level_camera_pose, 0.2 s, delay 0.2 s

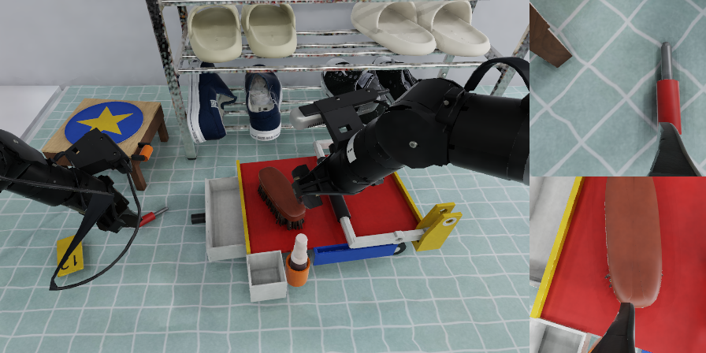R 84 367 330, -22 87 43, 91 2 42, 73. L -246 470 365, 33 89 32, 66 2 -75, 40. Camera 538, -1 72 69, 100 1 0
R521592333478587543591502542073 L439617341533589532566502425040

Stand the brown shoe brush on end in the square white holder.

R515596334480590539589501545073 L437620342533588533568502427040
